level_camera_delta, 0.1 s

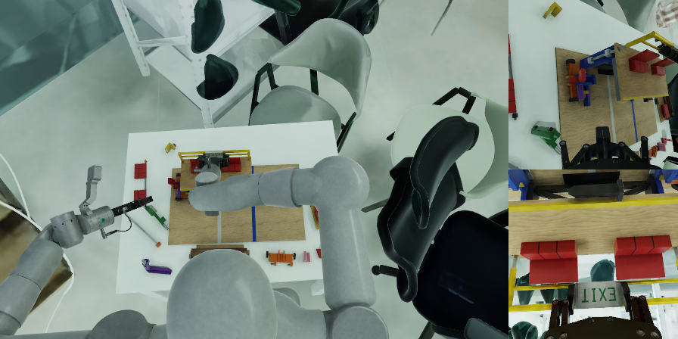R -134 1086 517, -3 71 71, -100 0 -4, 55. L -341 1116 382, 59 61 53, 72 -69 -1, 0. Camera 1278, 0 92 40, 100 1 0

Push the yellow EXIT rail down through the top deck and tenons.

R499501499500500500515 L500500500
